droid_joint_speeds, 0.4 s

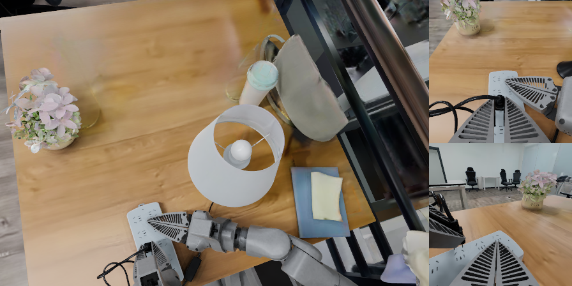R joints -76 5 -40 -96 -8 -37 25, 491 320 45, 43 81 -40, 88 -47 0, 0. L joints 146 74 -51 -140 -116 37 53, 424 343 89, 61 4 -79, 6 -100 0, 17. Camera 408 293 878, 29 -23 -93, -29 -95 14

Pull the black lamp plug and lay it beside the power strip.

[0.00, 0.00, 0.00, -0.02, 0.00, -0.01, 0.00, 1.00, -0.05, -0.02, 0.03, 0.00, -0.01, 0.02, 0.01, 1.00]
